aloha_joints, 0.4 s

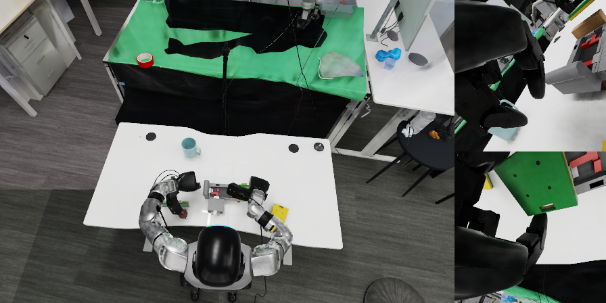R joints -36 -33 48 -6 -36 68 20, 333 -112 108, -3 23 -97, 100 -3 -4, 75, tips -14 40 132, -14 128 131, -48 45 63. L joints -49 48 -56 39 80 -37 43, 359 168 104, 52 12 -85, -4 99 11, 27, tips 5 -72 131, 6 -103 130, -40 -46 63. Camera -133 -16 1255, 51 1 -86, 5 -100 2
[-0.862, 0.842, -0.979, 0.688, 1.389, -0.646, 0.742, 0.27, 0.005, -0.072, 0.131, 0.006, -0.103, 0.130, -0.040, -0.046, 0.063, -0.624, -0.585, 0.845, -0.099, -0.623, 1.188, 0.356, 0.73, -0.014, 0.040, 0.132, -0.014, 0.128, 0.131, -0.048, 0.045, 0.063]

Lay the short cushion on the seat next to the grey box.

[-0.862, 0.842, -0.981, 0.688, 1.389, -0.646, 0.741, 0.24, 0.005, -0.071, 0.131, 0.006, -0.103, 0.130, -0.040, -0.046, 0.063, -0.781, -0.354, 0.965, 0.103, -0.686, 1.317, 0.342, 0.31, -0.014, 0.040, 0.132, -0.014, 0.128, 0.131, -0.048, 0.045, 0.063]
